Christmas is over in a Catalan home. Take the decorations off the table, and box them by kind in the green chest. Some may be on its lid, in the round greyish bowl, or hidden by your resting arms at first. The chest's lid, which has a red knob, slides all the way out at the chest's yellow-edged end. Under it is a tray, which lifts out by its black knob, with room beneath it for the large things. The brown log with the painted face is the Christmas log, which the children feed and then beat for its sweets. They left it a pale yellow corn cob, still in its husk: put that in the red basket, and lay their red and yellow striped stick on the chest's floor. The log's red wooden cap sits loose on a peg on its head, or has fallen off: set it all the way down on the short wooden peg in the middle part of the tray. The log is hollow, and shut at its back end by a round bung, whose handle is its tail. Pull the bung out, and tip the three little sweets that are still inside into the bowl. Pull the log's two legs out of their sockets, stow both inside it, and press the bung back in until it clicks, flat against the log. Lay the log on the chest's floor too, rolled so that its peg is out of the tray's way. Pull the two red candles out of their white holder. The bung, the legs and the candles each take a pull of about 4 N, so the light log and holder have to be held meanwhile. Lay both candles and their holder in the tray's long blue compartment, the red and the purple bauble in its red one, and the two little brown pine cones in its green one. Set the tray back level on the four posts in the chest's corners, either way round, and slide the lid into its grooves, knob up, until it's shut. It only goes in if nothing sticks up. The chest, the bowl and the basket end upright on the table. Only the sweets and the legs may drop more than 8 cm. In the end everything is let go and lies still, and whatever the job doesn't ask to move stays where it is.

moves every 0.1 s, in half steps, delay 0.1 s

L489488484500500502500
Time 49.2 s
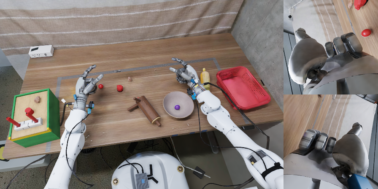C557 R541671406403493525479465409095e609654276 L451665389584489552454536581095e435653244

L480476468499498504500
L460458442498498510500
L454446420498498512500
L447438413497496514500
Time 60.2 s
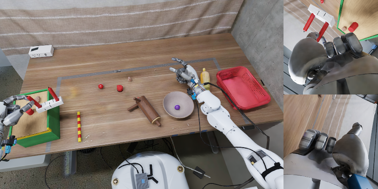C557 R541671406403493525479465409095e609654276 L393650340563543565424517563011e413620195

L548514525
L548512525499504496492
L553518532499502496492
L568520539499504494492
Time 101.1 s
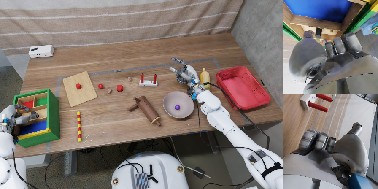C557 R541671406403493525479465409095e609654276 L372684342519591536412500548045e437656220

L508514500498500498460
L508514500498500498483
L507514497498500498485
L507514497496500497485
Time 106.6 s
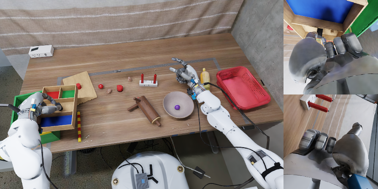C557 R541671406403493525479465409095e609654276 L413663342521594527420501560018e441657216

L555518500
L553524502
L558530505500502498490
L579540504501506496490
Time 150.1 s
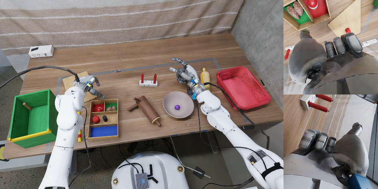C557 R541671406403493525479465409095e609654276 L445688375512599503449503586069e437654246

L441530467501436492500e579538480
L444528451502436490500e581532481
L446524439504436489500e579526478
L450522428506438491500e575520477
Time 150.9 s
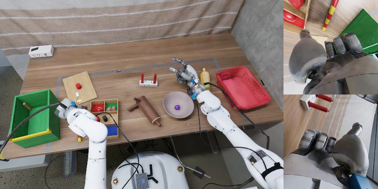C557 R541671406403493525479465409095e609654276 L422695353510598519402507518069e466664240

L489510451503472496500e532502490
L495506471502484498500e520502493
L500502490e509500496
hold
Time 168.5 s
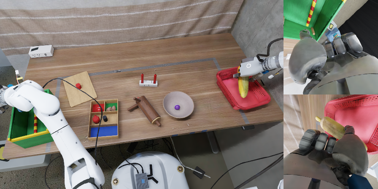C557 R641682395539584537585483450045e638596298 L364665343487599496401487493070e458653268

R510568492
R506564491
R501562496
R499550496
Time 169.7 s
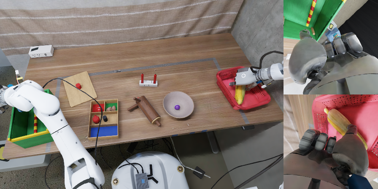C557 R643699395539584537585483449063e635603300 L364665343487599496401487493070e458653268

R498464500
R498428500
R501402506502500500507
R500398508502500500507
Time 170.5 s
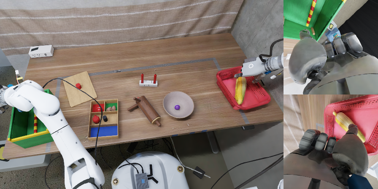C557 R642681395539584537585483449068e639595298 L364665343487599496401487493070e458653268

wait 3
R478494498500496502500
R456488494500492502500
R436484494499490504500
R430484491497488504500
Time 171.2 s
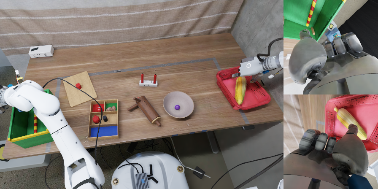C557 R637679394537585538586483452069e639594297 L364665343487599496401487493070e458653268

R427484490497488504500
R452488495499492504500
R452490493499492504500
R441492487497490504500
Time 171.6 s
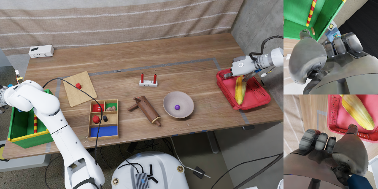C557 R625677393533586539590484458069e640594296 L364665343487599496401487493070e458653268

R425492486497488504500
R451496491500492502500
R449498488499490504500
R440498485497490506500
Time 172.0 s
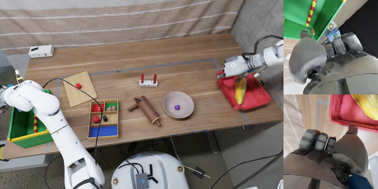C557 R614675390529587540592486464069e640594296 L364665343487599496401487493070e458653268

R426498482497488506500
R449500488499492504500
R450502485497492504500
R440502483497490504500
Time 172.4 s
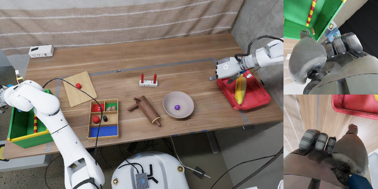C557 R603675387524589540595488470069e640594297 L364665343487599496401487493070e458653268

R423502477497488506500
R448502484497492504500
R452506483497492504500
R442508475497490504500
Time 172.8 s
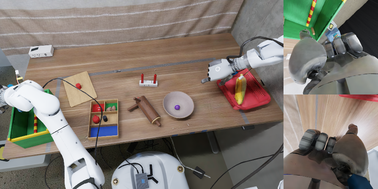C557 R592675384519590540597490476069e639595298 L364665343487599496401487493070e458653268

R427512468497488506500
R453510479497492504500
R453510479497492504500
R442512473497490506500
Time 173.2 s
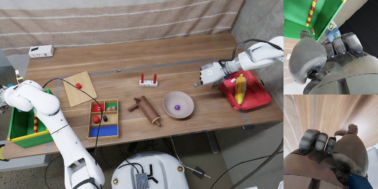C557 R582676380515591539598492482069e638596298 L364665343487599496401487493070e458653268

R427516466495488507500
R453514477497492504500
R457522480497492504500
R450532474495492503500
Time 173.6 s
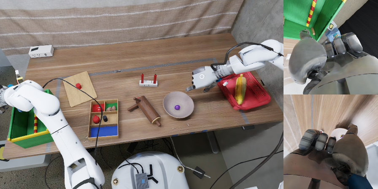C557 R571678375509592538599495489069e637598300 L364665343487599496401487493070e458653268

R438540464495490505500
R441544465495490505500
R453544467495492505500
R460540472495494503500
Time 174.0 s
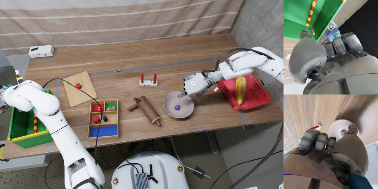C557 R561685370505593537600497495069e635602301 L364665343487599496401487493070e458653268

R468532478497494504500
R473526483
R484516489
R486514489498498502500
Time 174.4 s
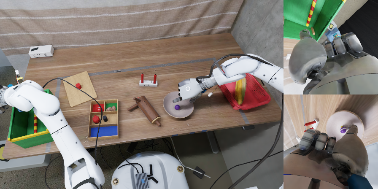C557 R556691366502593536600499498069e633605302 L364665343487599496401487493070e458653268

R485514491
R486514489498498502500
R489514492
R487514492
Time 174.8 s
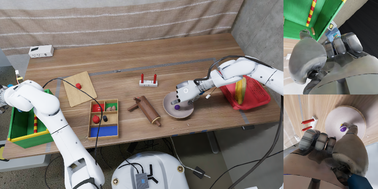C557 R554693365501594535600499499069e633606302 L364665343487599496401487493070e458653268

R487514492498498502500
R488512490
R493508495
R496506497
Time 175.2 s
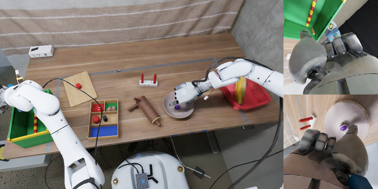C557 R552694364500594534600500500069e632607303 L364665343487599496401487493070e458653268

R498504498
R498502498
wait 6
R497516504500500500483
R496530509500500502483
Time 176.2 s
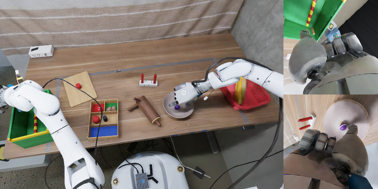C557 R552695364500594534600500500065e631608303 L364665343487599496401487493070e458653268

R498548510500500502493
R499556508
R500546500
R500532498
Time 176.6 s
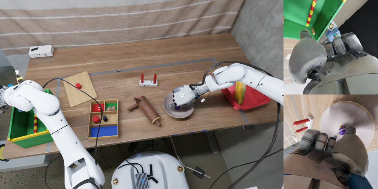C557 R551704366499594534600501500054e629611304 L364665343487599496401487493070e458653268

R500514500498500500460
R500504500498500500460
R500500500500498500475
R500500500500498500476
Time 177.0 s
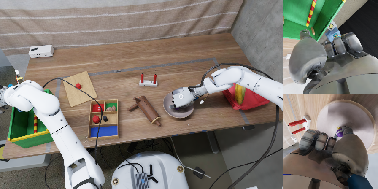C557 R551707365499594534600501500027e628613305 L364665343487599496401487493070e458653268

R502500500500500498476
R502498500500500498476
R502492500
R502486500
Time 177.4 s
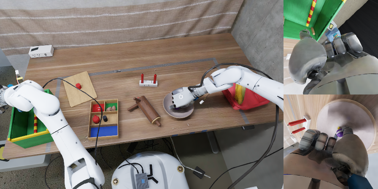C557 R551706365500594534600500501027e628612305 L364665343487599496401487493070e458653268

R500460502
R499438504
R500416508
R500406508
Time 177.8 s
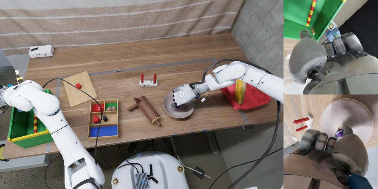C557 R551698364500595533600500501027e629609305 L364665343487599496401487493070e458653268

R500420508
R500440508
R503470505
R501488504
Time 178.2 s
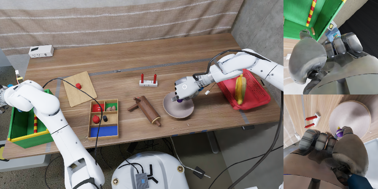C557 R551685365500594533600500501027e631604305 L364665343487599496401487493070e458653268

hold
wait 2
R480500508497504504490
R460500517495508505490
R442500526493512507490
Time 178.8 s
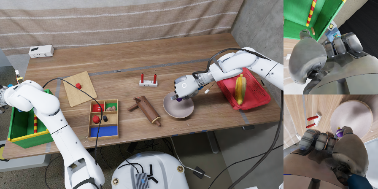C557 R549684366499595532600501499027e630604306 L364665343487599496401487493070e458653268

R433502530492512509490
R431502532492512509490
R429502530490514508490
R428502527490514508490
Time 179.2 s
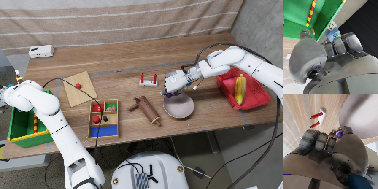C557 R536684372496596527599507490027e623608311 L364665343487599496401487493070e458653268

R428504525490514510490
R456504516493508505490
R457504510493508505490
R441502509490512508490
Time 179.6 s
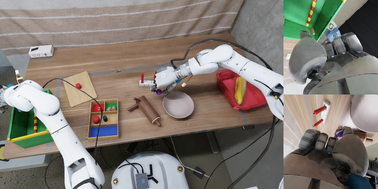C557 R524684376493597521598511482027e615611316 L364665343487599496401487493070e458653268

R425502510490516510490
R455506504493510505490
R455506502493508505490
R439504509490512508490
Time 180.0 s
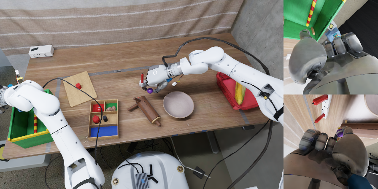C557 R513684377489598516595515473027e609613317 L364665343487599496401487493070e458653268

R423502508488514510490
R455504504493510505490
R455504502493510507490
R438502505490514508490
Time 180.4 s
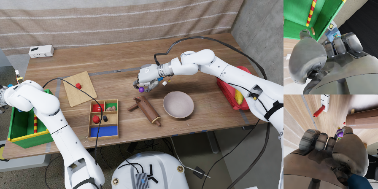C557 R502684379485598511592518464027e603616319 L364665343487599496401487493070e458653268

R422502502490514510490
R451502499493508507490
R454506495493510507490
R442506495490516508490
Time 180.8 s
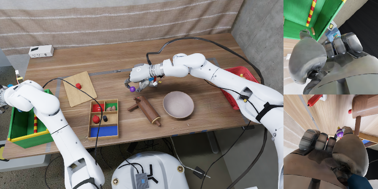C557 R491684379480598507587521456027e597620319 L364665343487599496401487493070e458653268

R424506484488514510490
R450504485491508506490
R451504489493510507490
R440504495490514508490
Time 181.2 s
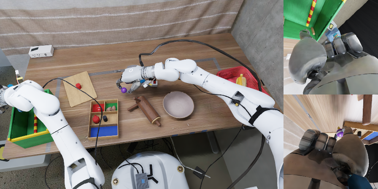C557 R480685378476597503582522447027e592624318 L364665343487599496401487493070e458653268

R422504481488514512490
R452504487493508507490
R454508485491510506490
R439506487488514510490
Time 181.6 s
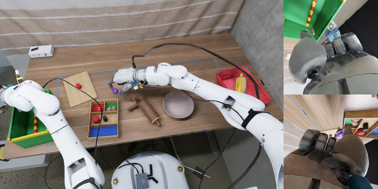C557 R468685376470595499576523439027e586628316 L364665343487599496401487493070e458653268

R425510476488514512490
R428514470488514510490
R431516465488516510490
R432516461488516512490
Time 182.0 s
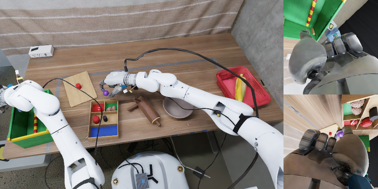C557 R455687373464593496567523430027e579632313 L364665343487599496401487493070e458653268

R456512472493508507490
R460522474493506505490
R453532477491512506490
R453534469491510506490
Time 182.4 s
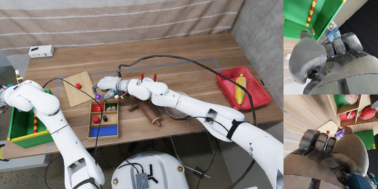C557 R445690368458590494560523424027e573636310 L364665343487599496401487493070e458653268

R472546476493504503490
R487560492498504502490
R499552496
R500536492
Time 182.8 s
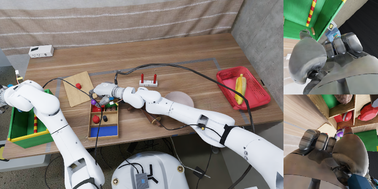C557 R440698365455589493556522420027e567639306 L364665343487599496401487493070e458653268

R499514496498498500517
R499506496500498500517
R500502500500500500515
hold
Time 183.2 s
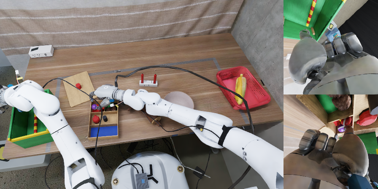C557 R440700365455589492557522421037e565639305 L364665343487599496401487493070e458653268

R500504498
R500504498
R500504498
R500462498
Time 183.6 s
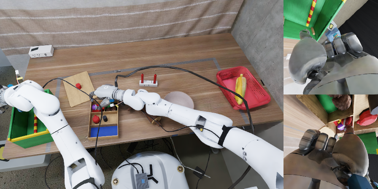C557 R440700365455589492557522421038e566639306 L364665343487599496401487493070e458653268

R500422498
R497390504502500502532
R497384506502500502532
R499424506501500504514
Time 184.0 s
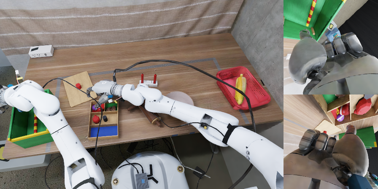C557 R440688364457590491557520420061e570639307 L364665343487599496401487493070e458653268

R499466506
R501496504
R500496502
R500496502
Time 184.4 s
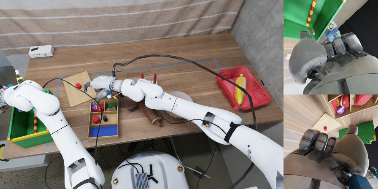C557 R440681364455589492557521420068e572638308 L364665343487599496401487493070e458653268

R500494502
R500496502
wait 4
R512496500507494497500
R525492499511488496500
R543490496520480492500
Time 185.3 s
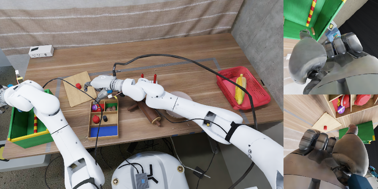C557 R441680364456589493559523423068e574637309 L364665343487599496401487493070e458653268

R558488493526474491500
R564488494528472489500
R564488494528472489500
R562488493526472491500
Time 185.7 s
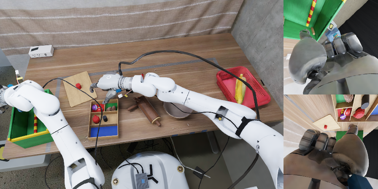C557 R452678363462592501573531439069e584633312 L364665343487599496401487493070e458653268

R564490494526470491500
R564494496528472489500
R564492496528472489500
R562492493527472489500
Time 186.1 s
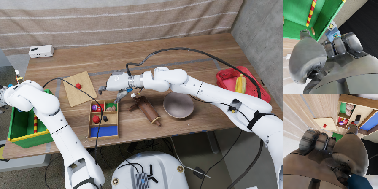C557 R465676361467594512586535462069e594627315 L364665343487599496401487493070e458653268

R564492496528472489500
R562496495528470491500
R562500493526470491500
R564508494527472489500
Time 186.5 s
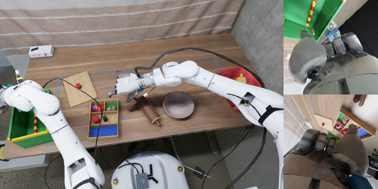C557 R477675359469592523593534488069e601620317 L364665343487599496401487493070e458653268

R562510493527472489500
R561512491526472491500
R563512491526472491500
R563516491526472491500
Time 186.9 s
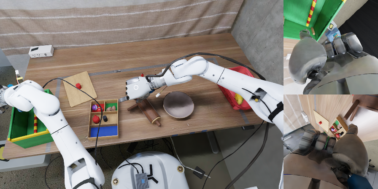C557 R490677358469589535595527514069e607615317 L364665343487599496401487493070e458653268

R561516491526472491500
R561528489524472490500
R557536488522474490500
R539530489514484492500
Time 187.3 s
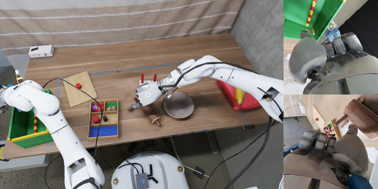C557 R502681357467583545592516537069e613612316 L364665343487599496401487493070e458653268

R528526491511486496500
R527526495513486496500
R528528493511488496500
R522522492509490498500
